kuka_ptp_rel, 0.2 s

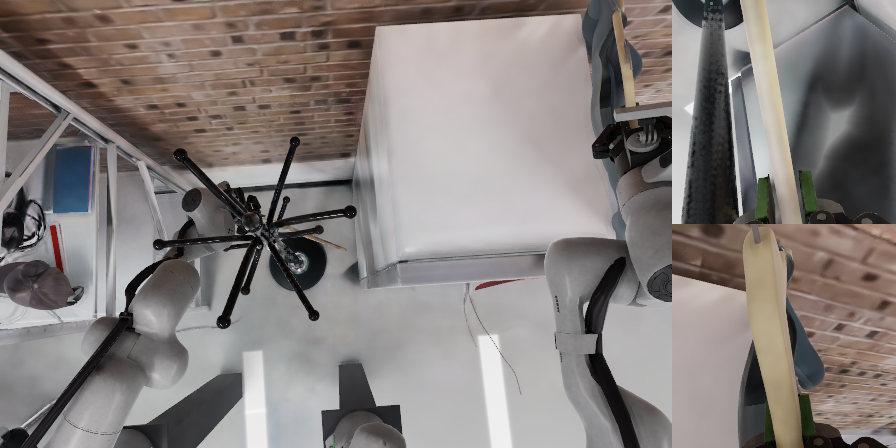R joints 75 -54 -87 -92 -66 148 -20, 641 -783 1684, 82 -28 -50, 0 -87 50, 14. L joints -27 91 7 -51 -47 142 -54, 645 -27 899, -3 -38 -92, 91 -39 13, 20. Camera 380 -268 2419, 15 -1 -99, -7 -100 0

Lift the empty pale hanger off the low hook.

R: GRIP(0.4)
L: PTP_REL {A1 -0.03, A2 -0.16, A3 -0.06, A4 -0.25, A5 -0.10, A6 0.44, A7 0.36}
L: GRIP(0.2)
